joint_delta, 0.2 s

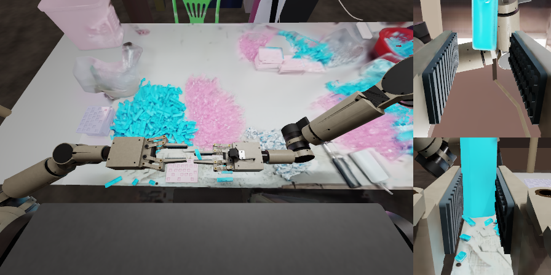R joints -1 88 112 89 -93 -68 -10, 290 27 231, -1 100 0, 100 1 0, 16. L joints 45 59 -29 -108 58 -30 76, 289 70 277, 0 -100 0, 100 0 0, 30. Base. Head 0 66. Camera 173 2 640, 41 1 -91, 0 -100 -1

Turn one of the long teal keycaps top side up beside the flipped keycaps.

R500500500500500500500495 L499495496498498497499502 B500500500
